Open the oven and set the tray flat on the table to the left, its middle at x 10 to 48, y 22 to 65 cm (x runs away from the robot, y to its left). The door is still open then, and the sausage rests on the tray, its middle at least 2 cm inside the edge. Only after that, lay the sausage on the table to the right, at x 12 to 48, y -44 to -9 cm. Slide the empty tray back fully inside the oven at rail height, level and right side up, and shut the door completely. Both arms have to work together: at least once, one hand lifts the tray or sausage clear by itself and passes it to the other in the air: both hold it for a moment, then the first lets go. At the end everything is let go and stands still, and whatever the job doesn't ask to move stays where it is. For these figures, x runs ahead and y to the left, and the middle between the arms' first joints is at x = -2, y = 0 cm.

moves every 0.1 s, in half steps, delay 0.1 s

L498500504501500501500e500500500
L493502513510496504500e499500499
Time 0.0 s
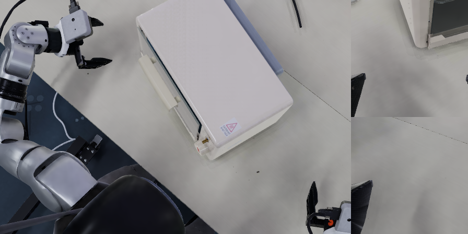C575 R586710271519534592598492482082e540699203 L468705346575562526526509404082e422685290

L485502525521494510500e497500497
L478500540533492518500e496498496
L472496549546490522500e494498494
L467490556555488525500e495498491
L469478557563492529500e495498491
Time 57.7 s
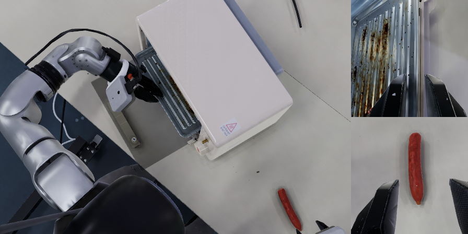C575 R569713252479563575593488536039e542685191 L496712313582550472443573464014e431684300

L500500503524502461500
L499500501516502474500
L496500501509502489500
L497498500503500497485
L500498497499500499485
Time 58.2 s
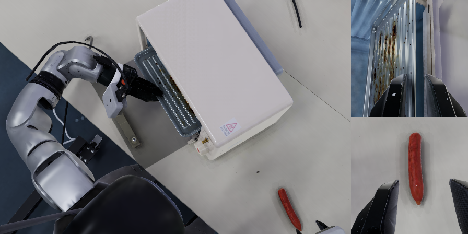C575 R569713252479563575593488536039e542685191 L496712314589538476456586473011e432690298

L500500497500500500492
L499500496500500500492
L499500496500500500492
L503496500
L504490504
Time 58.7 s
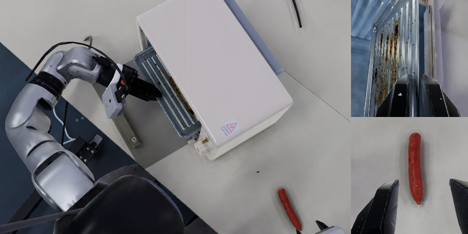C575 R569713252479563575593488536039e542685191 L496712314589538476456586473008e432690298

L522488518
L536488526
L531490523
L525500515
L527500513
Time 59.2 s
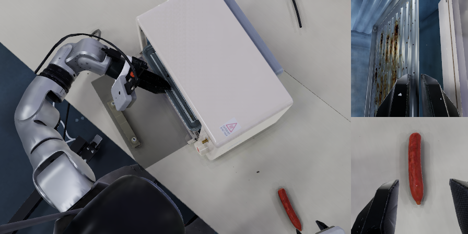C575 R569713252479563575593488536039e542685191 L501710317589539476455586474008e436690301

L531496515
L522500512
L518502508
L518502505
L518500505
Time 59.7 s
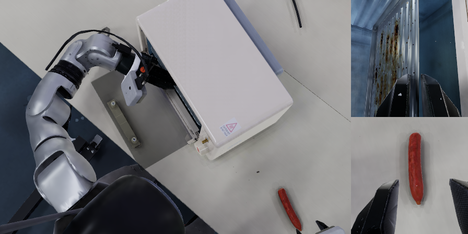C575 R569713252479563575593488536039e542685191 L506711320589539476456585473008e441691303

L517500503
L510502502
L506508500
L504504499
hold
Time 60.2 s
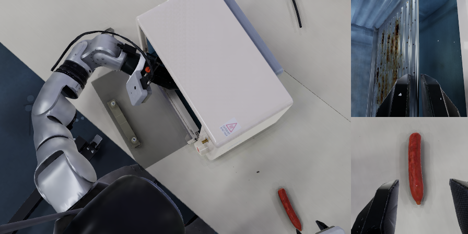C575 R569713252479563575593488536039e542685191 L508712320589538476456586473008e443691304

hold
hold
L500498506
L497496508
L497500508
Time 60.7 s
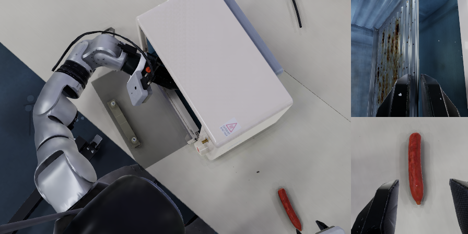C575 R569713252479563575593488536039e542685191 L508712320589538476456586474008e444692304

L497502506
L497502506499500501519
L498502504499498501519
L500500503497498500513
L501496501
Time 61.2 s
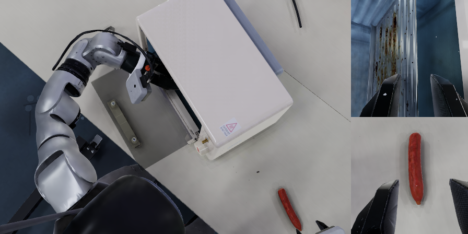C575 R569713252479563575593488536039e542685191 L508713321589539476455585473024e445691305

L501496501
L501496501
hold
L473488504
L446480507
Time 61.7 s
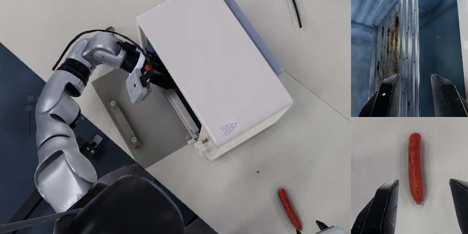C575 R569713252479563575593488536039e542685191 L507712322589538476456586473025e443690304

L431478505492492500500
L435480501480482497500
L444482496472474494500
L453476500472470491500
L456474503472468491500
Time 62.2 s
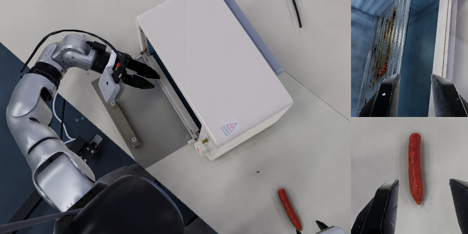C575 R569713252479563575593488536039e542685191 L493709322591536482459581457025e432686301

L456476503472468491500
L453478500472468491475
L453480500472468491475
L453482500473466492488
L453484500473466492500
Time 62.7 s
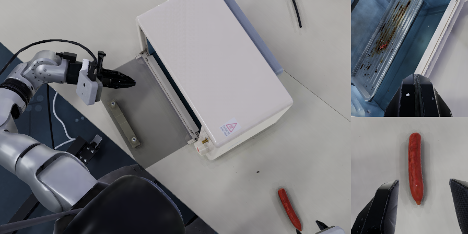C575 R569713252479563575593488536039e542685191 L482706321595530497476568431000e421679292

L452486499473468492500
L452488499473468492500
L449494496473466492500
L448498494472466494500e479480454
L448502494472466494500
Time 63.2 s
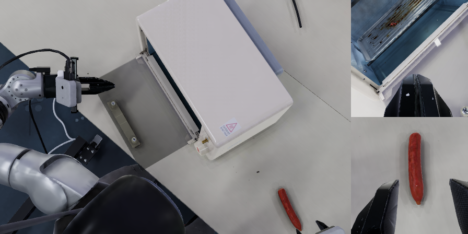C575 R569713252479563575593488536039e542685191 L471705319595527517502549413000e414672282

L448506494472468496500
L446514493470468498500
L446520493469468496500
L449528493469468496500
L449538490468468498500
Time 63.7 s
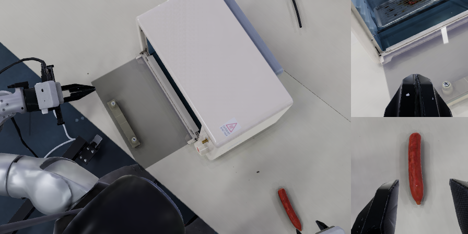C575 R569713252479563575593488536039e542685191 L462706319591527531523531408000e411670275

L465530492476478501500
L473534492477480502500
L478538494477480502500
L476540495477478502500
L482530495484486501500
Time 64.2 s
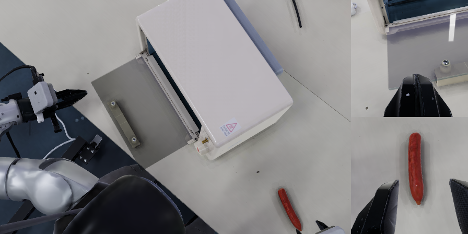C575 R569713252479563575593488536039e542685191 L456713320585532542540513409000e411670272

L487526495486488502500
L489524497486490502500
L489526497486488502500
L490526496486488502500
L490526496487488504500
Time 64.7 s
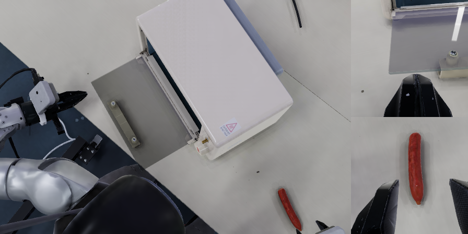C575 R569713252479563575593488536039e542685191 L456716321582533546547505412000e411671272

L490526496487488504500
L490520496491492503500
L490514493494496503500
L489510491496498504500
L489510491496498504500
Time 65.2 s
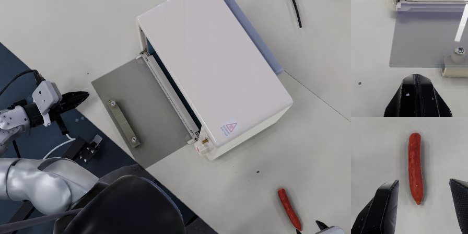C575 R569713252479563575593488536039e542685191 L456718322580535548551501414000e411672272

L489510491496498504500
L489508491
L490508493
L494506494
L497504497
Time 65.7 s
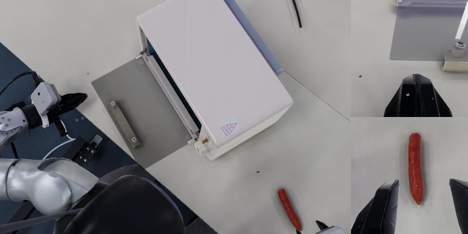C575 R569713252479563575593488536039e542685191 L455719321579537549553500415000e411672272

hold
hold
hold
L513518505
L525536509
L548530521
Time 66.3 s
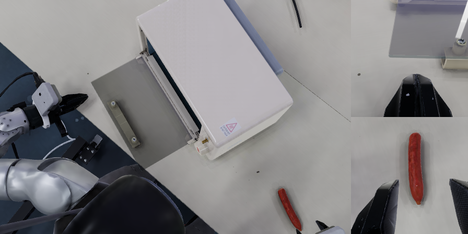C575 R569713252479563575593488536039e542685191 L456721322579537549552500415000e411673272

L560518528
L549506520
L531484509
L518462505
L518434508506504492500
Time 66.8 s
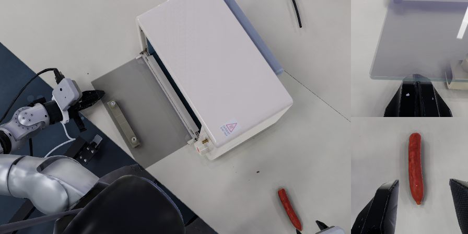C575 R569713252479563575593488536039e542685191 L464725325578540548553499415000e413676276

L518414513512506483500
L526400519516508476500
L533398523518508475500
L545402529516506474500
L550406532515506475500
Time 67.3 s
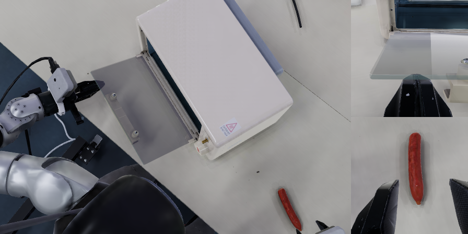C575 R569713252479563575593488536039e542685191 L467710326583531547549499413000e412667277

L557416534516506476500
L560426537515506478500
L561440538513506479500
L560450537510506482500
L554466534507504485500
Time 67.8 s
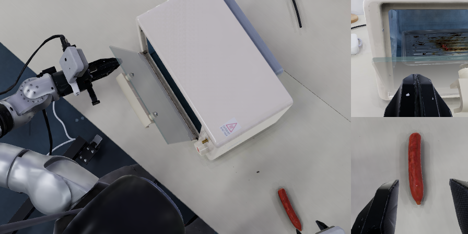C575 R569713252479563575593488536039e542685191 L478695333588514545545500411000e414667283

L547482532505502487500e516536529
L504494513503506492500e503526503
L468504492500508497500
L462500486503508500500
L470484492506506494525
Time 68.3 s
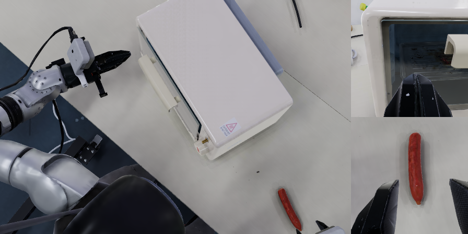C575 R569713252479563575593488536039e542685191 L479694335591509541541498409000e415671285

L475486494507506496525
L475490497504506499517
L479490498504506499500
L483490500504504496500
L489488503504502496500
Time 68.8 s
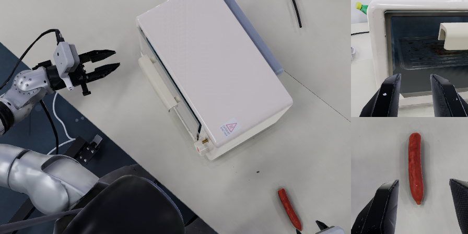C575 R569713252479563575593488536039e542685191 L474695333593509537537498407024e414671283

L490490504504500496515
L490490504506500497515
L489492503506500497508
L489492503
L493490504
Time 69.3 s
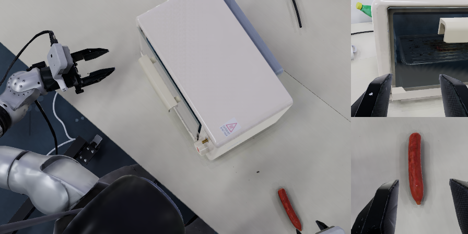C575 R569713252479563575593488536039e542685191 L471695332593509536537499407038e414671281

L497490506
L501488504
L501488504
L503488506
L504488504
L501490504
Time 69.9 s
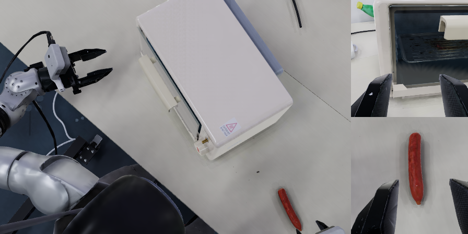C575 R569713252479563575593488536039e542685191 L470695332593509536537499407038e413672281

L503492503
L501494501
hold
hold
hold
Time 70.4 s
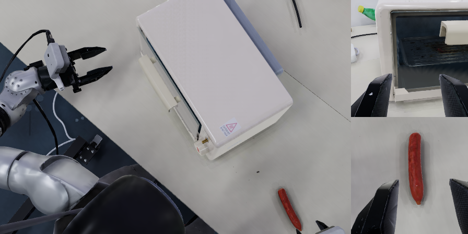C575 R569713252479563575593488536039e542685191 L471694333593507537537500407038e413672281

hold
hold
hold
hold
hold
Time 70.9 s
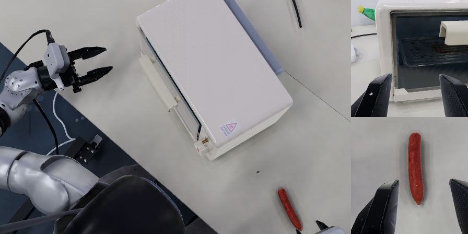C575 R569713252479563575593488536039e542685191 L471694333593507537537500407038e413672281

hold
hold
hold
hold
hold
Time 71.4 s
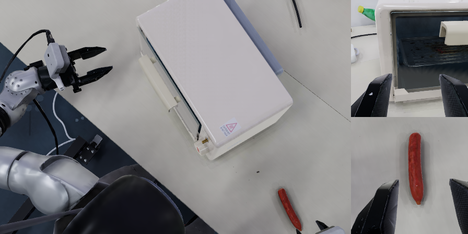C575 R569713252479563575593488536039e542685191 L471694333593507537537500407038e413672281

done
